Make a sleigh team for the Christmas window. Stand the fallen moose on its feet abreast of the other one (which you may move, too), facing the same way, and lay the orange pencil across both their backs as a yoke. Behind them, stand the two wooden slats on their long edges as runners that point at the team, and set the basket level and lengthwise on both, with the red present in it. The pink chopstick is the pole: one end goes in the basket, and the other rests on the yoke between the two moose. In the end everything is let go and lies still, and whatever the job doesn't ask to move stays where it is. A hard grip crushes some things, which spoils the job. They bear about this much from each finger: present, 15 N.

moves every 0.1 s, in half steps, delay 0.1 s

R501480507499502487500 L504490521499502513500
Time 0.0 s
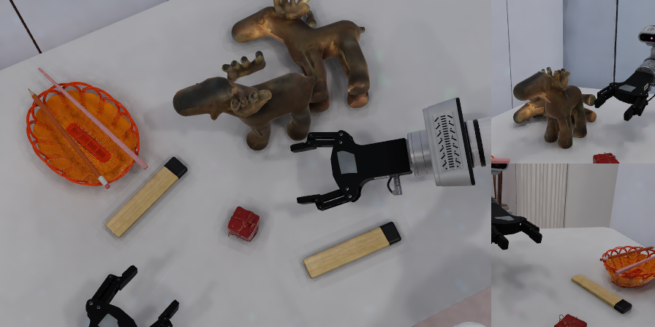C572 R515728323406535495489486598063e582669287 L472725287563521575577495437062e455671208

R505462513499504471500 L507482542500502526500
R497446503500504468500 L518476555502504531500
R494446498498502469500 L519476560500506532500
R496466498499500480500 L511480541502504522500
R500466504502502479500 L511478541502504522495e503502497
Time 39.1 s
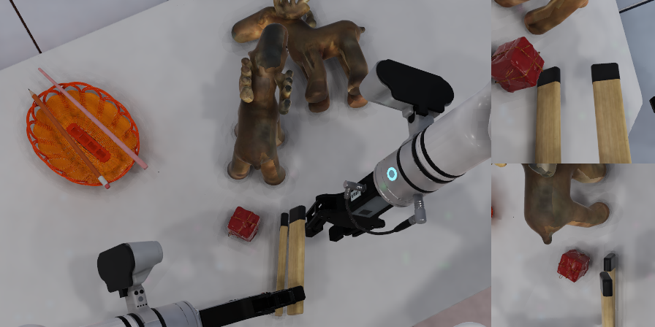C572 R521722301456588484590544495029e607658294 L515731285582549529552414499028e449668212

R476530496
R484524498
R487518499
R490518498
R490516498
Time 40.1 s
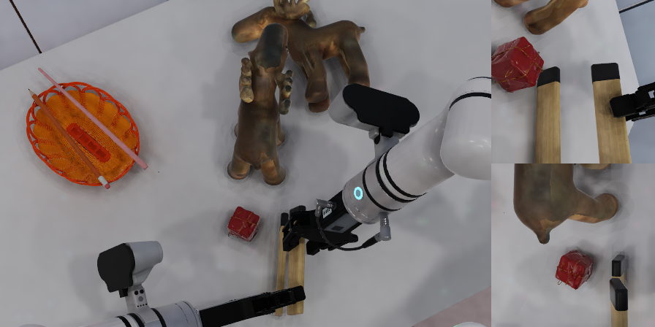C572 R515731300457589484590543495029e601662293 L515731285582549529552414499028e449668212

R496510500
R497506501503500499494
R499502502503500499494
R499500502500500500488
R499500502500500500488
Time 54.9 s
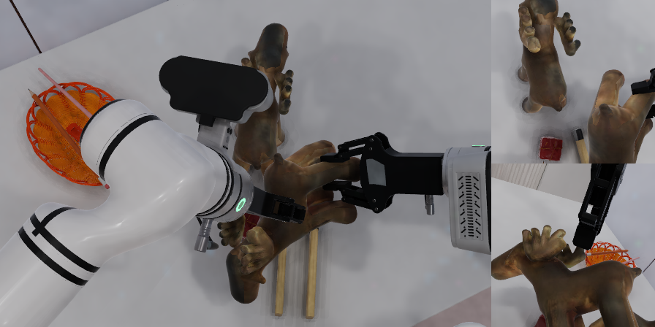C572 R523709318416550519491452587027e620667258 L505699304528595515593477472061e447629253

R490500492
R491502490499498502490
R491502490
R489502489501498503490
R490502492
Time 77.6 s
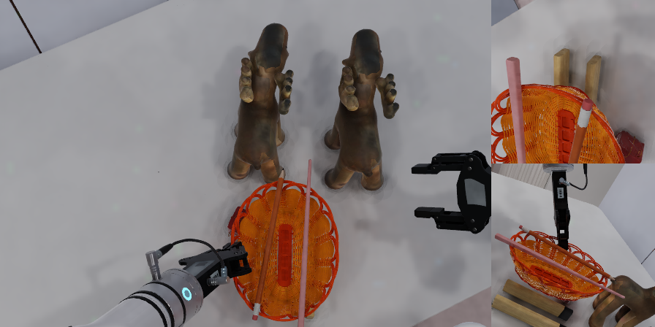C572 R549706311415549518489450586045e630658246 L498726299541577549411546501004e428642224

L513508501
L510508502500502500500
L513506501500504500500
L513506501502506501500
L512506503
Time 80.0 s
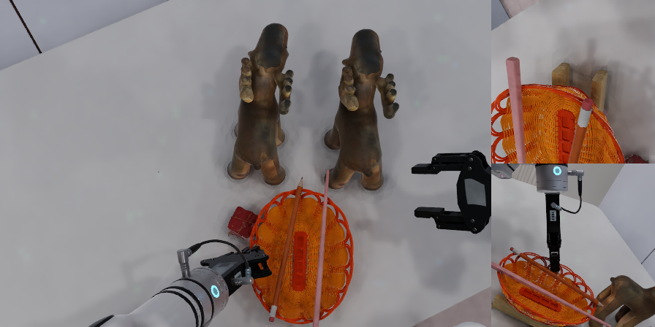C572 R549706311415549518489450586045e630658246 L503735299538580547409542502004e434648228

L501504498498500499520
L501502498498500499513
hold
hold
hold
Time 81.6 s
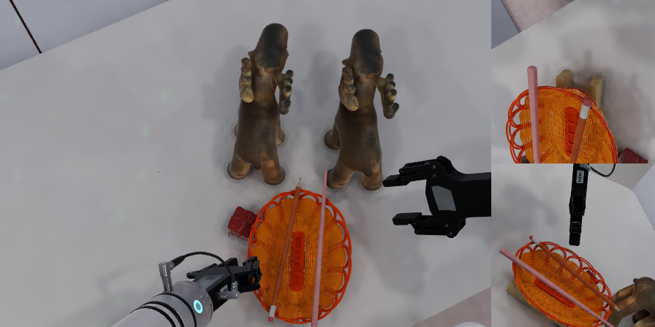C572 R542709309424563512470449581042e631657254 L499726294539580546410543502022e427641224

R469512496508482475494 L436500493491504501500
R475504498509482482500 L443498502
R474506500510480480494 L458496509496498498500e490472498
R466514493507478473494 L467504502494502500500e494484498
R456506497511472472492 L476502505
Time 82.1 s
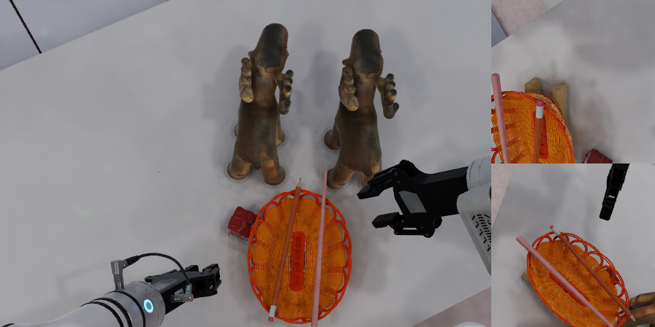C572 R533713307438578504447454571031e626657273 L485727292540583539409542503022e423631224

R457508500511470472494 L494496504
R458510498507470473500 L502496501
R456510497506470474500 L501498503
R457510495504470476500e401490574 L503498503
R457512493501470477500
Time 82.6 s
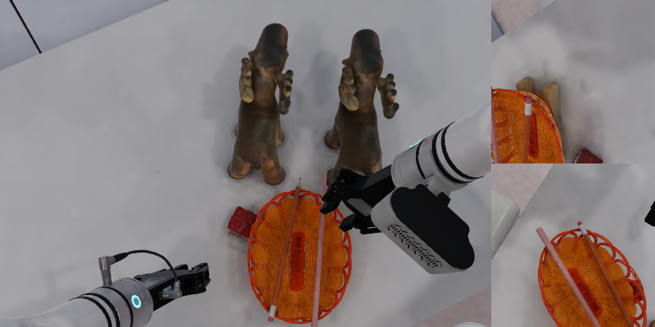C572 R524716306460591495421468552026e607654297 L484727292539583539409542501022e423630224

R459516490499468476500 Le499510491
R461516488498470478500 Le499512491
R473508491498482488500 L502504494
R480508492497484490500
R486516492497482486500
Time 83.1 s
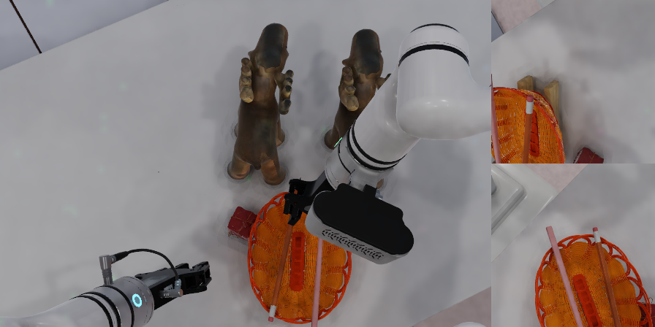C572 R517720304476596487408482535026e587651306 L485727292540583539409542502022e423631223

R480512490498484488500
R486510492497488492500
R490508494497490492500
R492508494499490493500
R490508492498490495500
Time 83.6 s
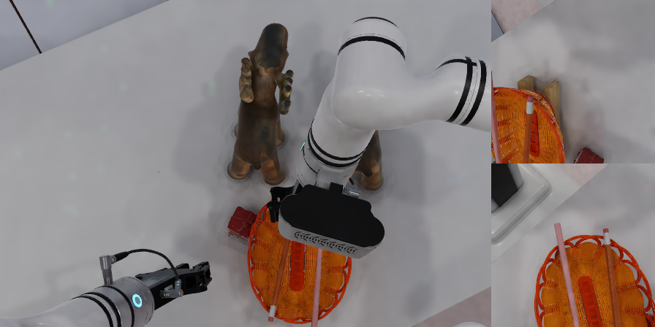C572 R514723303487598483403491524026e576648308 L485727292540583539410543502022e423631223

R492510494499490493500
R492510494499490493500
R494504493498494495500
R498502495
hold
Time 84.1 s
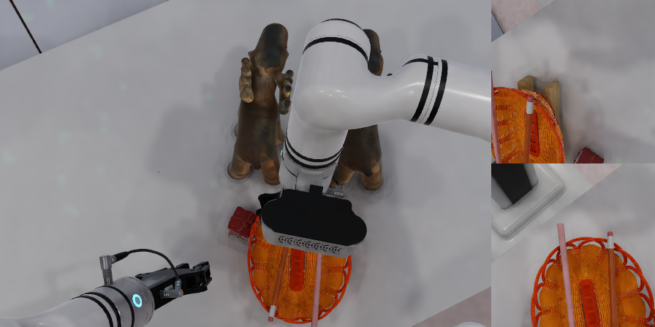C572 R512725302492598481402496517026e569646307 L485727292540583539410543502022e423631223

hold
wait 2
R499512493500504500500
R497524486500508500500
R495532485499506502500
R496534490
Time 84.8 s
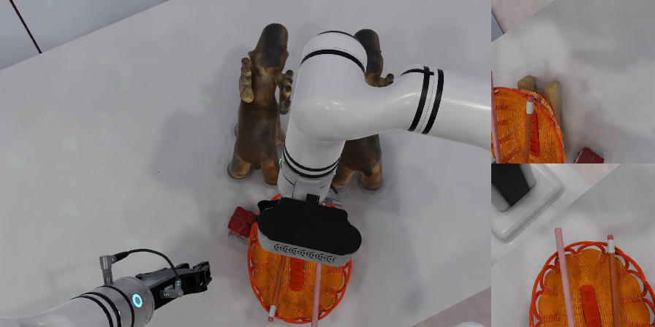C572 R512729300492598481402496520026e569648306 L485727292540583539410543502022e423631223

R498526495
R497516497
R498508499500502500494
R500502500500502500494
R500500500500502500488
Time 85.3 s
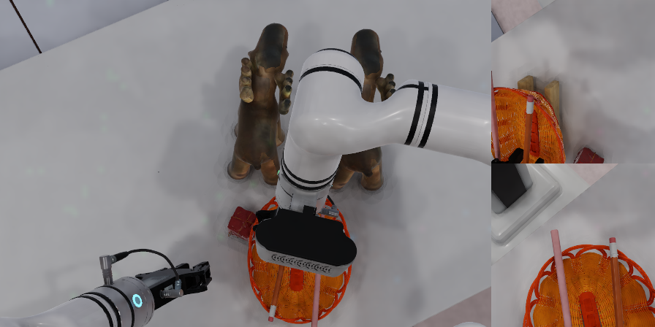C572 R511733299492598481402496521022e569650305 L485727292540583539410543502022e423631223

R500500500500500500489
R500502500500500500491
R500502500500500500494
R499500502500500500495
R499500502500500500495
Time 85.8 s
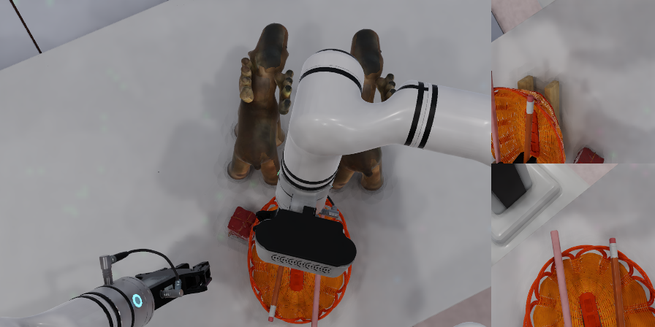C572 R512733299492598481402496521006e569650305 L485727292540583539410543502022e423631223

R499500502500500500495
R500500500500500500495
R499478502500502500504
R501456503
R502448512503514499500
R505452519503528497500
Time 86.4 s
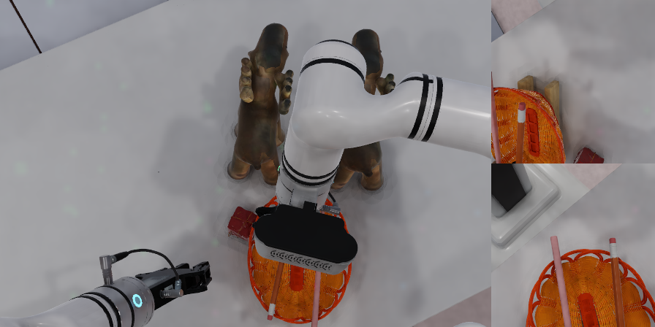C572 R511726299491598482404497527006e570649306 L485727292540583539410543502022e423631223

R507462525502532496500
R511472526502532496500
R510476528502532496500
R511478531502534496500
R512480535503536497500e509504499
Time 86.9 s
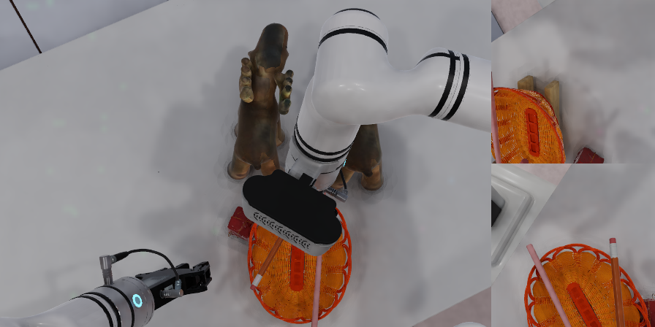C572 R513719305489598485415499553006e572646308 L485727292540583539410543502022e423631223

R512482535503534497500e509504499
R514490529502534496500
R510488532501534498500
R513490538501534498500
R514492540500536500500
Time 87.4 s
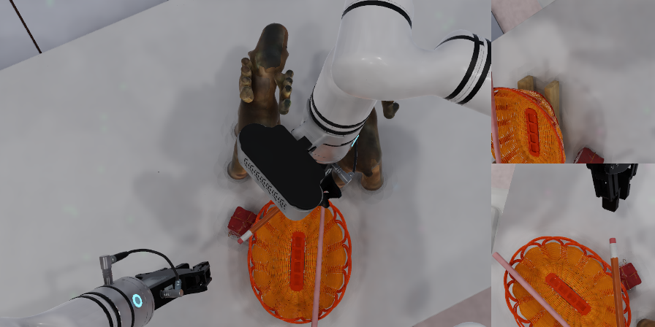C572 R515715314487599491440499580006e575646309 L485727292540583539410543502022e423631223

R514496540500536500500
R514498540501536498500
R510500539500534500500
R510500539500534500500
R512504539500536500500
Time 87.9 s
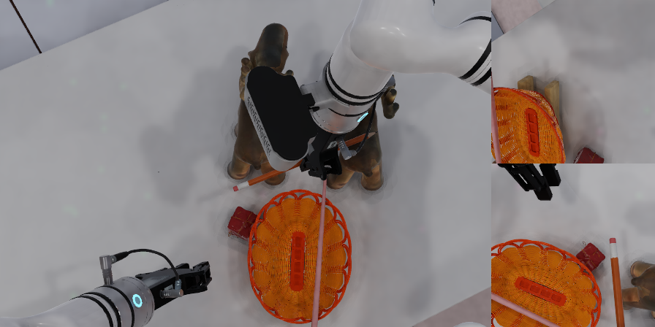C572 R518715324485599495470500595006e577646309 L485727292540583539410543502022e423631223

R509506536501534503500
R508504523502520501500
R505504519500516500500
R504506521499520502500
R504506521499518502500e499512493
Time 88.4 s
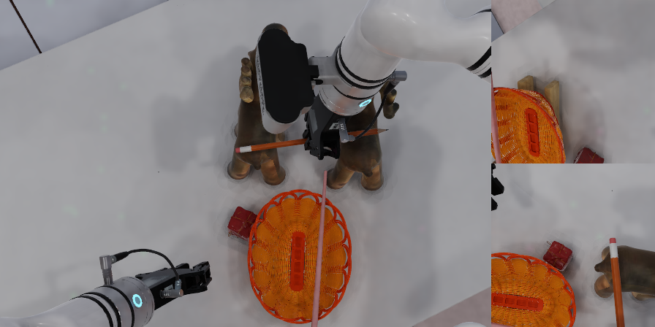C572 R519716330484599499490500599006e579647309 L485727292540583539410543502022e423631223

R503504514500514500500e496510494
R504508506498512499500
R503506508500512500500
R504506512500514500500
R500506511499512502500
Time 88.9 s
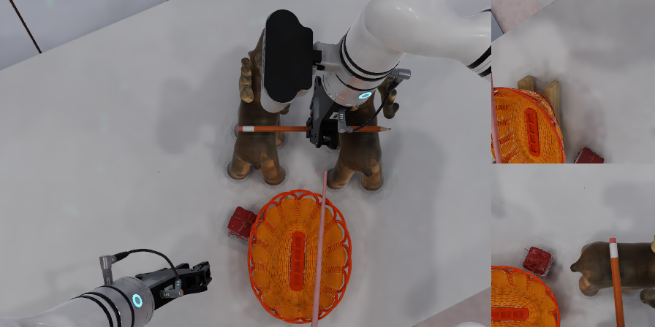C572 R520717334484599501503500600006e579648308 L485727292540583539410543502022e423631223

R500504506499508502500
hold
hold
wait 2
R500508504501500503500
R499514508500502504500
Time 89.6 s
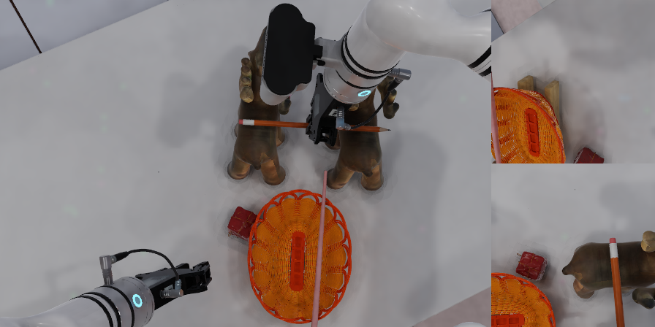C572 R520719336482598502508500600006e579649307 L485727292540583539410543502022e423631223

R501516509500502504500
R500508504
R501508503
R500510506
R501512507
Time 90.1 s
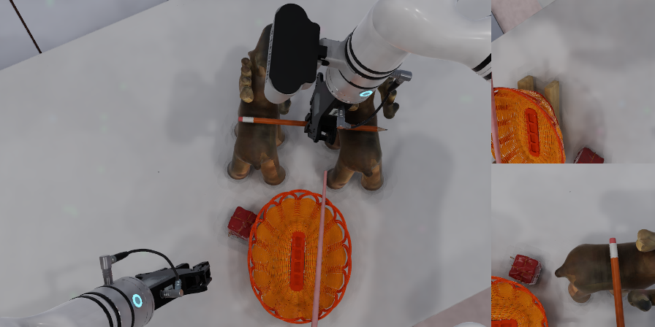C572 R520722337480598502509500600006e580650307 L485727292540583539410543502022e423631223

R500506504
R499506502
R498508504
R501506503500500500519
R500502500500498500519
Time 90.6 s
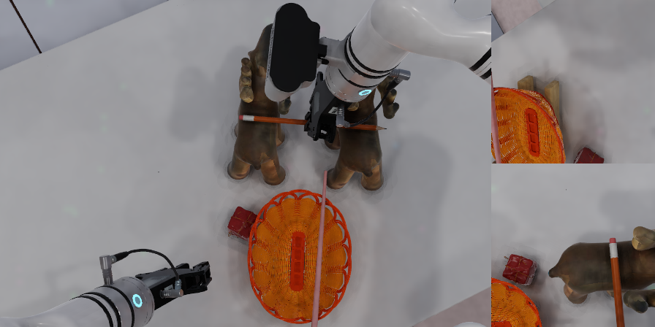C572 R520723338480598502509500600011e580651306 L485727292540583539410543502022e423631223

R500500500500498500513
hold
hold
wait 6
R504480500 L519496506498502499500
R509460499 L539494512494506500500
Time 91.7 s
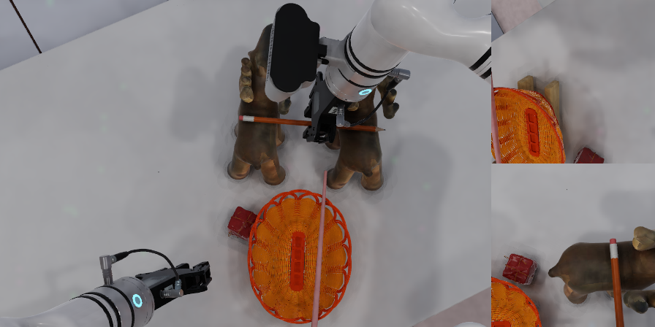C572 R520723338480598502508500600024e580650307 L485727292540583539410543501022e423631224

R513440499500502500500 L559486520492510499500
R518434499 L568482519492510499500
R514444502501502498500 L562484517492510499500
R525452497498508495500 L560486516492510499500
R534450490496512494500 L566486518490510498500
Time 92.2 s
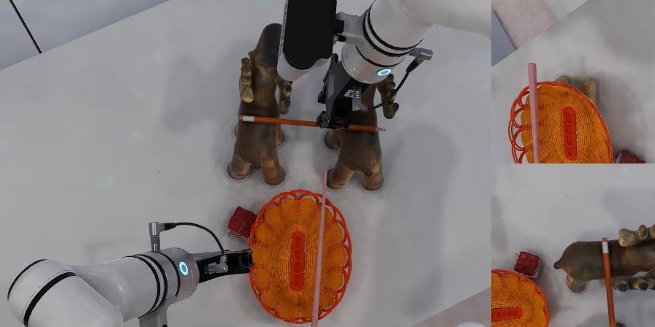C572 R524709337481598502511501599024e582645310 L499724296543586529410543505022e430631236

R536452491499514493500 L570486518490512498500
R521474496500508496500 L544492509494506500500e530510527
R512484496499502497500 L536500506494506500500e528516520
R513484495499504497500 L534510506494506500500
R512484496501506498500 L543504507494506498500
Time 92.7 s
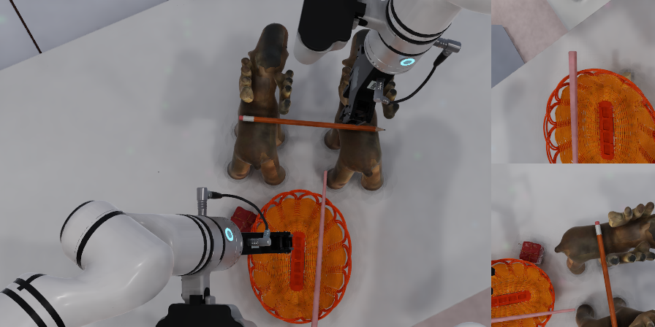C572 R530701335486599501520502598024e584642311 L512723300545587520411544508022e440633246

R512488498 L534504506494506498500
R510492497499502497500 L527504507
R507494499 L516502502
R503496499e511486505 L513502501497502501500
Re515486506 L509504504
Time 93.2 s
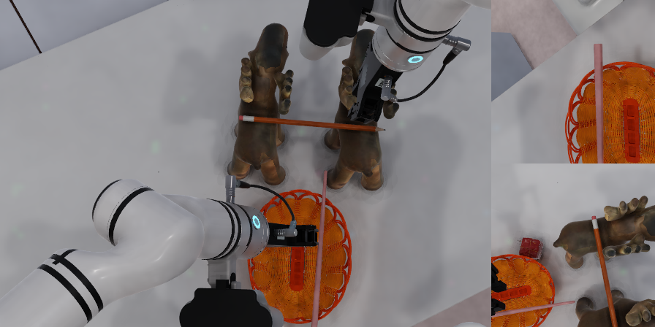C572 R532699335487599501521502598024e585641312 L517724301546587516411545509022e445634250

L514504503498502499500
L514506503498502499500
L514504502498502499500
L514504502498504499500
L507502503
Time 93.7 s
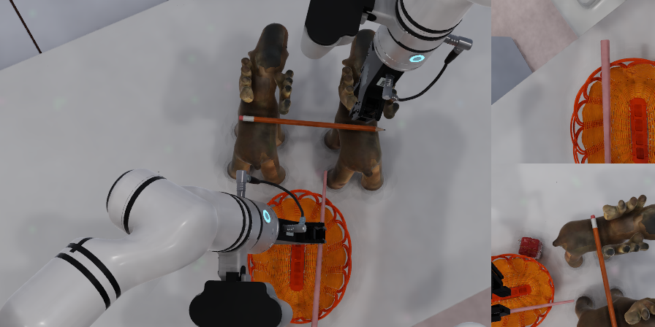C572 R532699335487599501522501598024e586639313 L520725302546588514411545510022e448635252

L504500500
Re509492504
Re509492504
R500498504
hold
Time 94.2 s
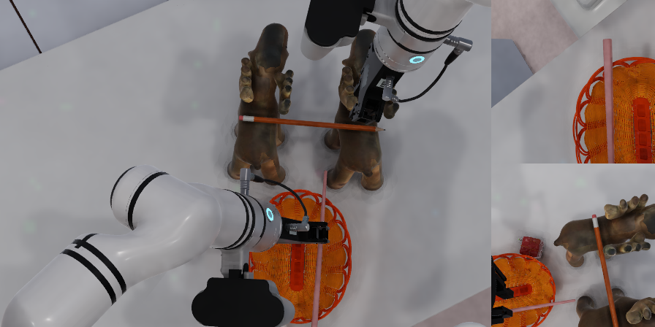C572 R532699335487599501522502598024e587638313 L521725302547588513412546511022e450635252

hold
hold
hold
hold
hold
L507512503
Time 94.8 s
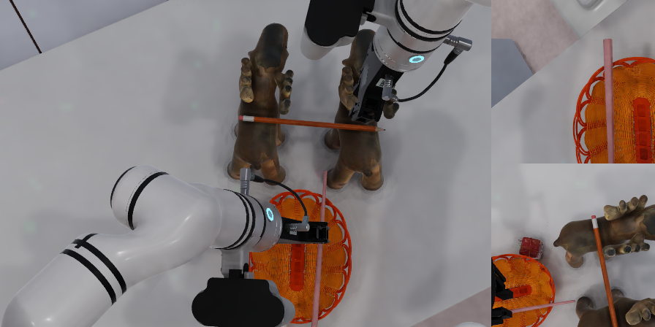C572 R532699335487599501521502598024e587638313 L521725302547588513412546510022e450636252

L513526505
L519534501
L521536502
L517526501
L512516498
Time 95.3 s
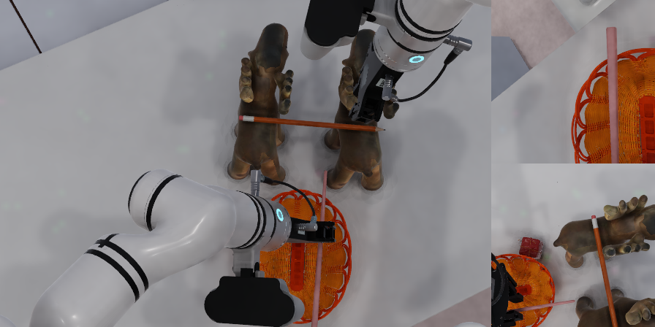C572 R532699335487599501521502598024e587638313 L524732303546588513412545511022e454639253

L505508498498500499494
L503502499498498499494
L503500499500500500489
L501500498500500500490
L500500500500500500492
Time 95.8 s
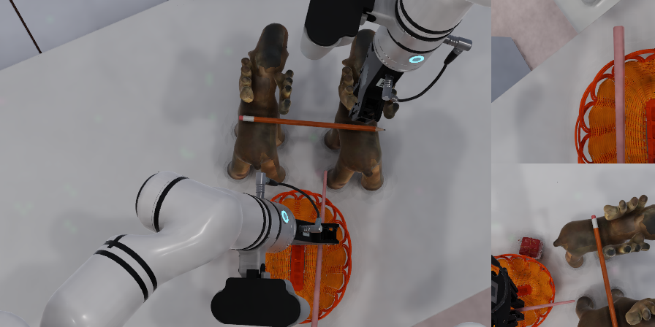C572 R532699335487599501521502598024e587638313 L525733303547587513412546510011e456640253

L498500499500500500495
L497500501500500500495
L500500500500500500495
L500500500
L500500500500500500504
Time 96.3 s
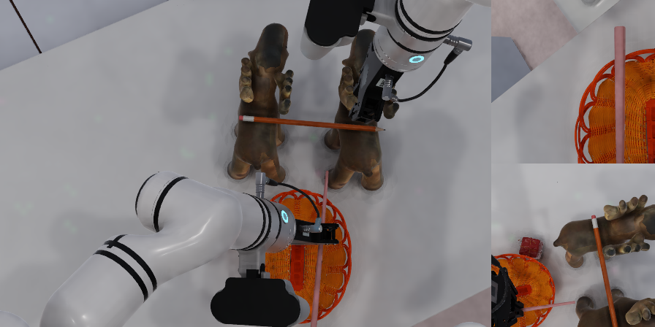C572 R532699335487599501521502598024e587638313 L525733303547587513412546510005e456640253

L500478500
L499454502
L495440524516498504500
L490438541527496509500
L483452558534500512500
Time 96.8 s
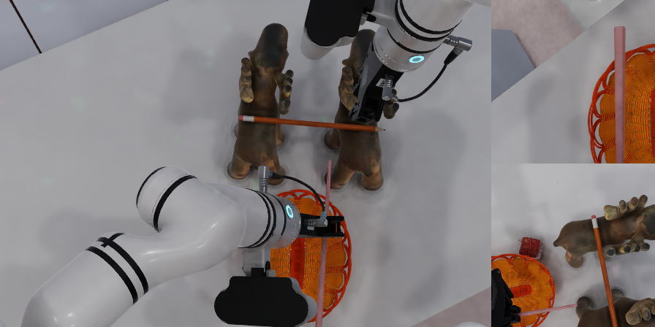C572 R532699335487599501521502598024e587638313 L525724305545587518411544510005e452635254

L481468568536498513500
L488482545522498509500e498498499
L496492537518502508500e503512497
L494506534519498506500
L497506529517500505500
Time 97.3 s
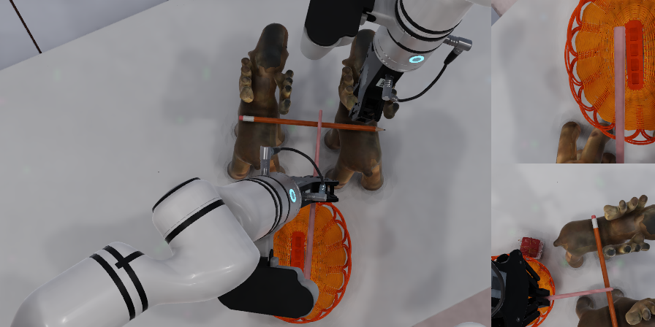C572 R532699335487599501521502598024e587638313 L521718319536583542407532517005e451631254

L499504523515500506500
L500502515509500504500
L501508507507502503500
L500510511507498503500
L501512507507500503500
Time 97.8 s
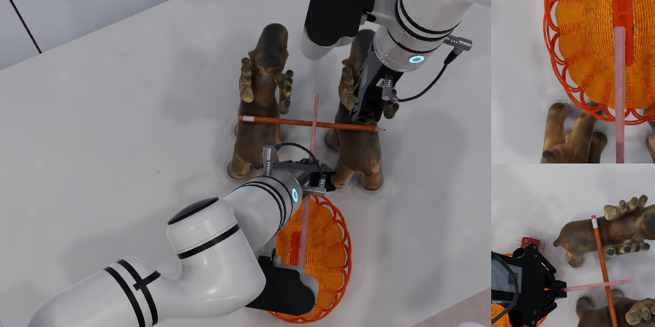C572 R532699335487599501521502598024e587638313 L521719324533580549406527520005e452634254

L501510507506500502500
L500510506506500502500
L501510507508500501500
L500510504
L503506499
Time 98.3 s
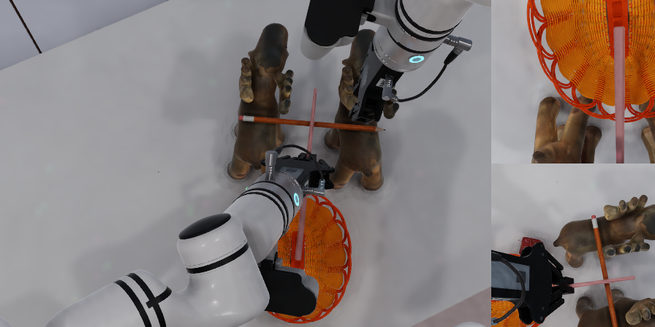C572 R532699335487599501521502598024e587638313 L520722326531578555405524521005e453639252

hold
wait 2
L501510498504498500500
L501518498506498500500
L502520494504500500500
L501510498
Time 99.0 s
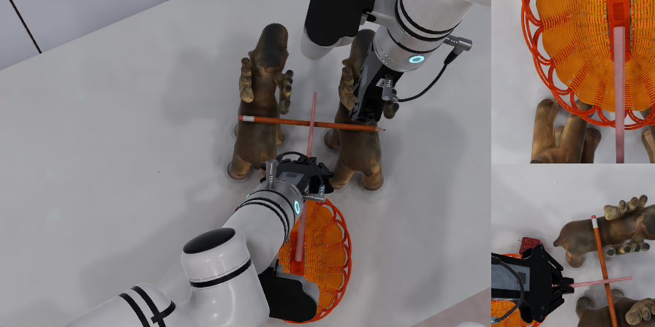C572 R532699335487599501521502598024e587638313 L520724326531576557405523521005e453642251

L501510498
L502512501
L501514498
L501508498
L501508498
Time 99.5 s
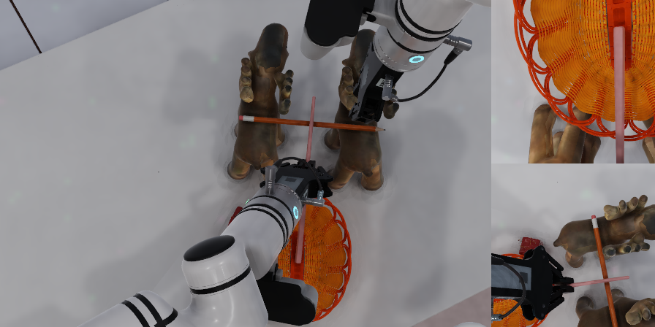C572 R532699335487599501521502598024e587638313 L520727326531575558405523521005e453644249

L500510500
L500508500500500500519
L501504498500500500519
L503500499500500500513
hold
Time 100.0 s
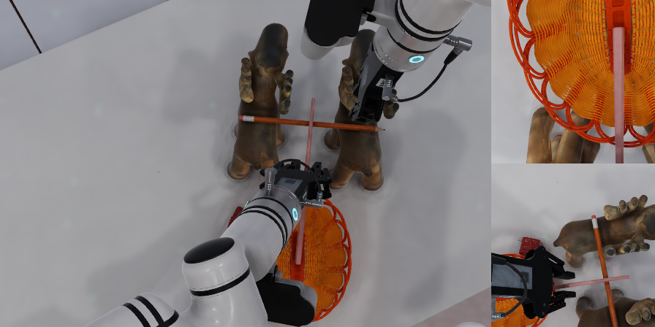C572 R532699335487599501521502598024e587638313 L520728326531575558405523521023e453645249

hold
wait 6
L493484486
L485466474
R491510490500502500507 L465458468
R483520482498506499507 L454458464
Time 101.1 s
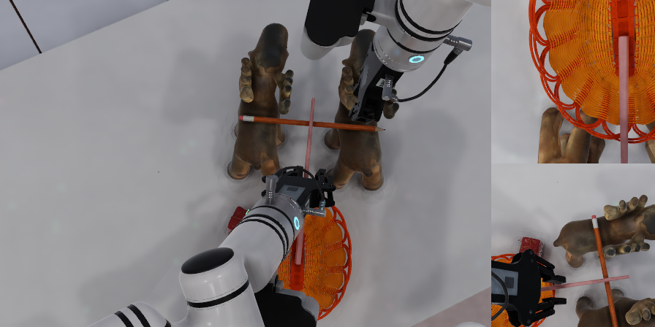C572 R532699335487599502523501597027e586639313 L519722320532575558405524522023e448643247

R483522478 L456466469
R476526473498504499511 L447480472498498504500
R467532465497506497511 L435488469496498505500
R460534460497504497506 L426492465496498505500
R471520475 L450498479
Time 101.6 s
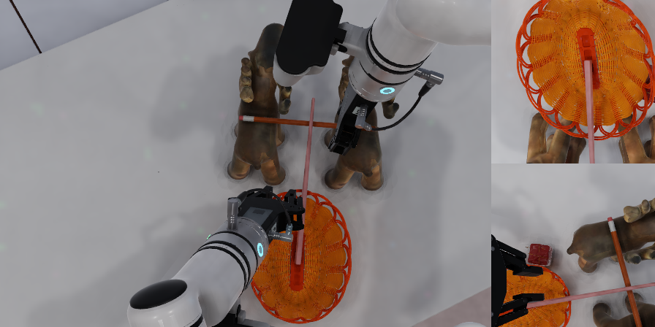C572 R525706328490599500529503596040e581643311 L507715311531577556405523521023e437638241

R470520473498502499509 L450506479497498503500
R462526467499506497509 L442506472
R451530456497504497506 L424510469496498505500e458486450
R466518471 L449508481e475494466
R466518473498502499509 L454508481
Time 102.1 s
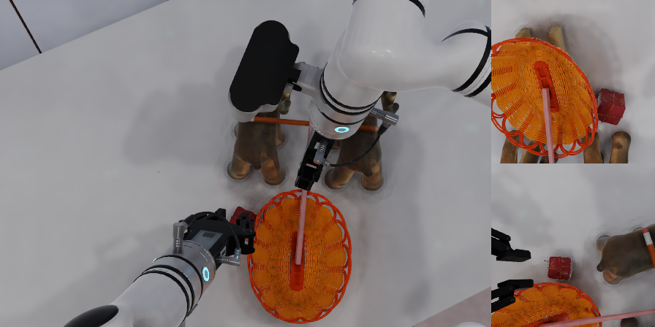C572 R517712320492600499532504595049e573646308 L494717306528579554404521520023e428633232

R460526471499506497509 L443508475497500501500
R449530460499504497506 L424516469494498504500
R466518473 L450508484
R465526475499502497500 L451508482
R459540474500508494500 L442510474497498501500
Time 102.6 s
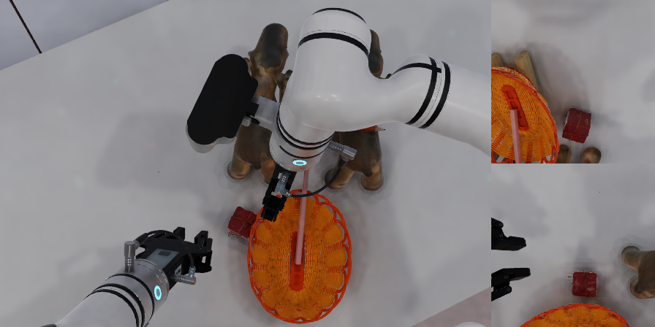C572 R509717315494600499537503593058e565648305 L483718301528580553404520520023e423628225

R452540465500506496500 L430514469494496504500
R462540476501504498500 L449506481e487486469
R476540490502504496500 L466502488e491498475
R483534495500504496500 L475506488
R483526493501502498500 L480504492
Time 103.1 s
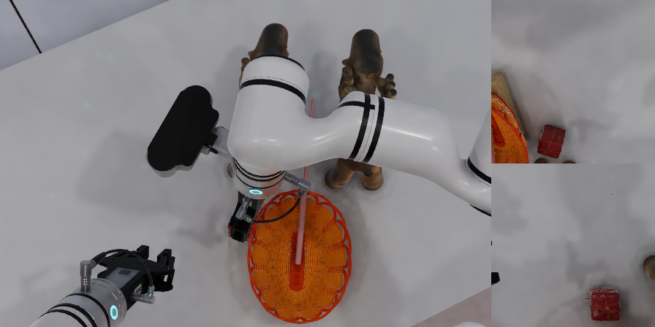C572 R501729311498600500543501590058e555648300 L472720295527581552404520519023e419624219

R487522495 L483504493
R493512495501502498500e493490501 L489502495
R496510498e493488506 L493502497
R494508504 L494502498
R498512506 L496502498
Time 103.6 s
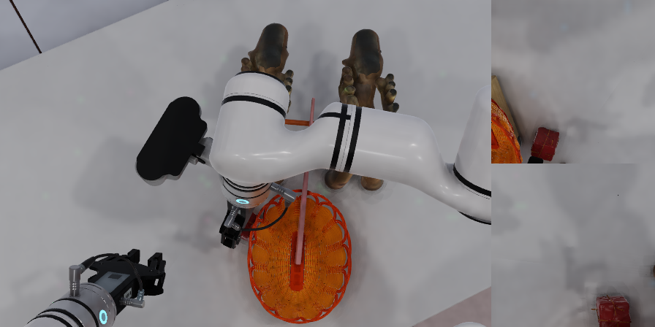C572 R499732310499600501545500589058e552647299 L470720295526582552404520518023e419623217

R497512501501502498500 L496502498e499510491
R496512498 L496502498e499512491
R496512498 L500504496
R498508499
R499504497e498492506
